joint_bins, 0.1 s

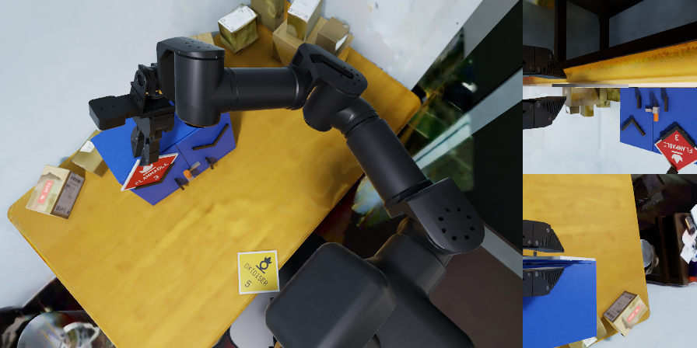R joints -91 -23 66 -84 -29 72 66, 553 21 314, 8 49 -87, 99 -17 0, 21. L joints 47 37 -44 -101 89 -21 -50, 88 47 6, 74 -68 0, 0 0 100, 25. Camera 163 26 1028, 21 -22 -95, -73 -69 0

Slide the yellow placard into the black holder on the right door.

125 126 129 128 128 128 132 52 124 125 127 127 126 129 133 59
